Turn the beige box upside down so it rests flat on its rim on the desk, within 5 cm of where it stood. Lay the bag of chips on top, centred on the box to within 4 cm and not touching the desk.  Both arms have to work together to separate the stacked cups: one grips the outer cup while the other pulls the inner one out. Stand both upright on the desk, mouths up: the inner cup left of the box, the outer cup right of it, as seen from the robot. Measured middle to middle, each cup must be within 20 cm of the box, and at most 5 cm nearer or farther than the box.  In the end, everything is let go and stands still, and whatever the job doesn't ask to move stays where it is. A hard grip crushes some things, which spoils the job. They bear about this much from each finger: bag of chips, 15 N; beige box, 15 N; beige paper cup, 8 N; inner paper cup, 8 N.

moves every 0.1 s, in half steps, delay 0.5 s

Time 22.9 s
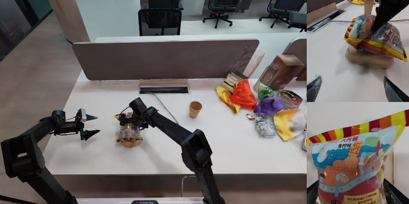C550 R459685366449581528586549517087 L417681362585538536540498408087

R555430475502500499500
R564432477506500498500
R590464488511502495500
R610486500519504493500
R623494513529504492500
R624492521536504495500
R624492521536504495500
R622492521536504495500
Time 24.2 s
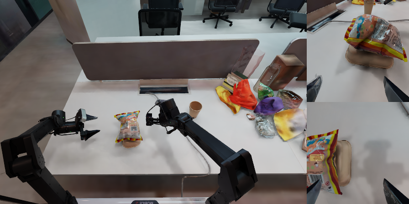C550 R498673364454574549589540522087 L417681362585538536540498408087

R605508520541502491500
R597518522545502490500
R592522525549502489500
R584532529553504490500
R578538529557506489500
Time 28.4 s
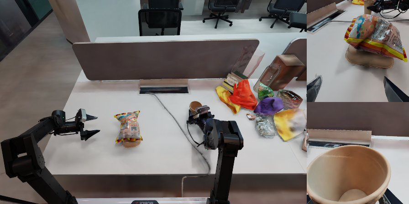C550 R556697401475512596597501526068 L417681362585538536540498408087

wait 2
R483474490 L515458500
R468448480 L529418501
R447436471500494500500 L544396501
R440444468500488500500 L551406499
R425466458496476501500 L565436497494500500500
R410474449496468501500 L577454500
R398478442498460501500 L594478504499500502500
R393480440498456499500 L607494505499500502500
R395480439498454499500 L612502507500498500500
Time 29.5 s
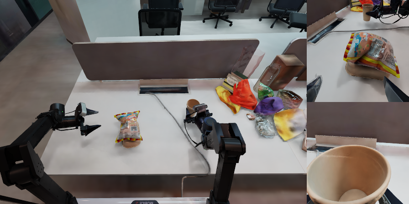C550 R549688397472510596596501528068 L423666363586537536539500408087

R395480439498454499500 L615502511502498499500
R395480439498456499500 L613500513
R394482437498456499500 L615498513502498499500
R399482438499458498500 L611504514
R402482441499458498500 L609502514502498499500
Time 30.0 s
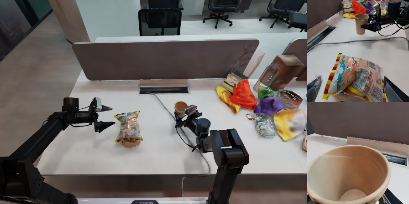C550 R528681386448510585586502552068 L446658361588537531534498406087

R429482457499472498500 L585496517506496498500
R453488471498484499500 L565494518506494498500
R480496487498494499500 L539494521504494501500
R495498495 L525494522504494501500
L509496518504494501500
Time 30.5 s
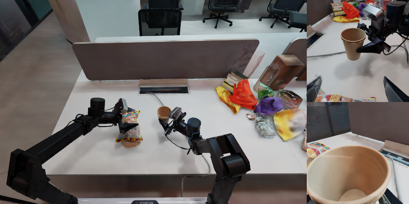C550 R503675373423510563563502577068 L474660360589537527530496405087

L502498514502494501500
L499494511504494501500
L499494511504494501500
L499496511504494501500
L499496511
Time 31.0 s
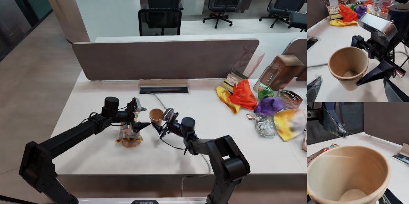C550 R495673368417511555555502583068 L487660361589536527530497405087

L500496506
L499496504
L501498502
hold
hold
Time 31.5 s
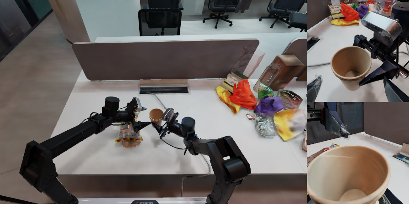C550 R495673368417511555555503583068 L487660363589536528531498405087

L518506506
L537514513
L546518517
L542516518
L533506514
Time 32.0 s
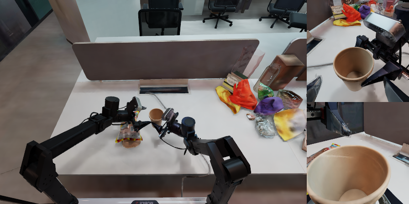C550 R495673368417511555555502583068 L487660363588536530533499405087

L526502512
L519502509
L515502509
L507502504
hold
